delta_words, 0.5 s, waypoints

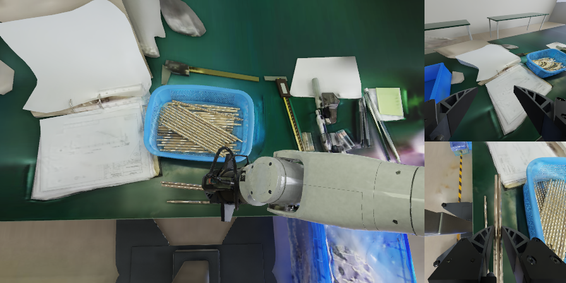R 1 690 66, -51 86 4, 8 0 100, 14. L -492 541 112, 29 57 77, 93 4 -38, 80. Camera 769, 0 96 26, 100 0 0

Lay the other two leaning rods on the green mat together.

R right 6 down 65 near 7 ccw 4 tipright 1 close 14
